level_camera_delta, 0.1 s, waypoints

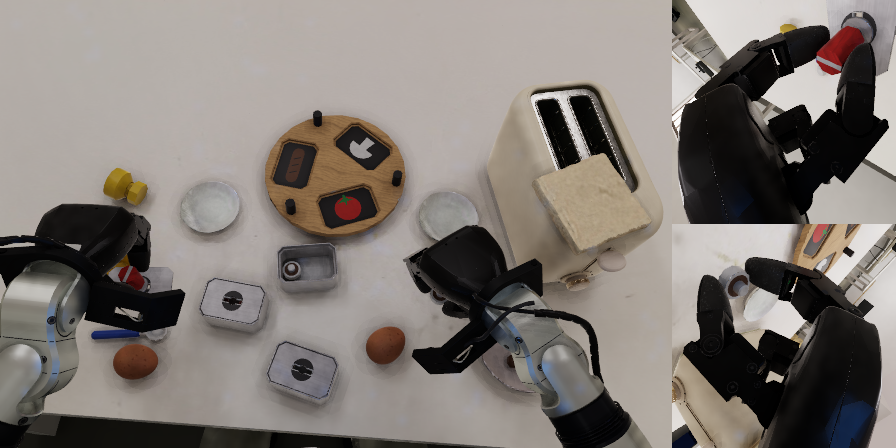R 129 618 215, 5 100 8, -69 -2 72, 23, tips 5 71 130, 3 101 126, -40 44 61. L -232 552 212, 0 100 -7, -23 -7 -97, 18, tips -2 -75 129, -2 -98 132, -41 -42 56. Camera 677, 0 89 45, 100 0 0

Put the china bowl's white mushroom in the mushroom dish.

R479504504498490498490t500500500i500500500 L500500500500500500482t500500500i500499500
